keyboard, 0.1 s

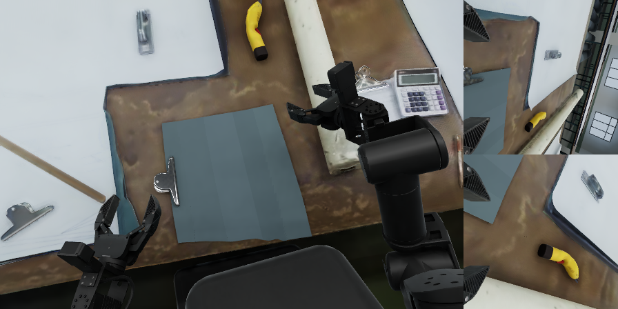R 186 727 388, -43 66 61, 82 0 58, 82. L -222 709 126, 13 30 95, 96 -28 -4, 95. Camera 859, 0 95 30, 100 0 0

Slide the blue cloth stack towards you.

R> a13 f2 w1 k1 q1 x12 L> d2 f4 s9 k1 l2 x6
